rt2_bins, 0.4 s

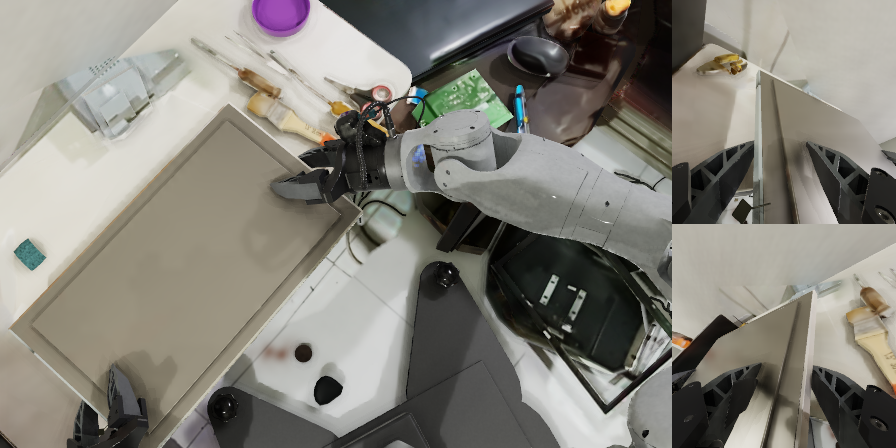R 473 -37 189, 45 80 -41, 53 -60 -60, 55. L 321 302 189, 91 -12 -39, 13 -82 55, 56. Camera 163 42 1068, 24 -12 -96, -44 -90 0

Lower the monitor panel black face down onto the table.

0 131 133 110 117 159 110 142 133 133 109 114 150 145 130
